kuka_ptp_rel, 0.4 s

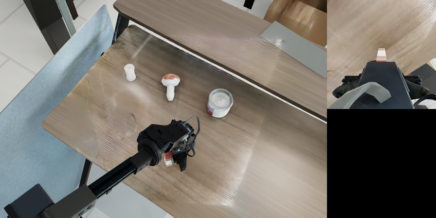R joints -12 7 17 -1 65 25, 307 -67 101, 2 1 -100, -61 -79 -2, 15. Camera 125 -160 765, 36 25 -90, 57 -82 0

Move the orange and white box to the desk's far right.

PTP_REL {A1 -1.71, A2 11.06, A3 -16.15, A4 0.02, A5 4.77, A6 -3.40}
GRIP(0.0)
